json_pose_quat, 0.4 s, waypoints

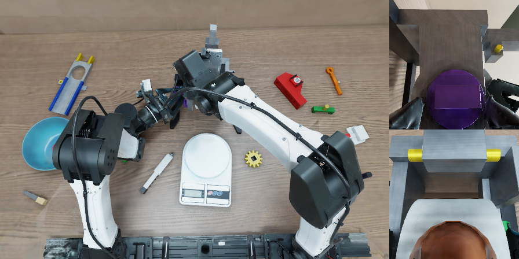R 445 -14 159, 65 -6 -76, -10 -99 -1, 80. L 434 67 110, 58 -81 0, 1 0 100, 49. Camera 65 26 792, 35 0 -94, -3 -100 -1
{"right": {"position": [0.445, -0.014, 0.159], "rotation": [0.012, 0.937, -0.051, 0.347], "gripper": 0.080}, "left": {"position": [0.434, 0.067, 0.110], "rotation": [0.673, 0.673, 0.219, 0.215], "gripper": 0.049}}

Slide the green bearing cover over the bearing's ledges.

{"right": {"position": [0.440, -0.015, 0.162], "rotation": [0.016, 0.937, -0.047, 0.346]}, "left": {"position": [0.439, 0.080, 0.113], "rotation": [0.667, 0.672, 0.224, 0.229], "gripper": 0.050}}
